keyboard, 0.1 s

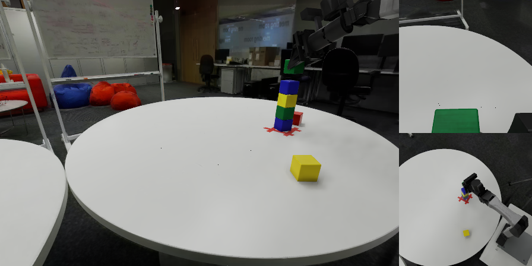R 360 55 770, -36 45 82, 91 0 41, 47. Camera 303, 0 39 92, 100 1 0

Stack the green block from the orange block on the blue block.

> a2 f1 s2 x12
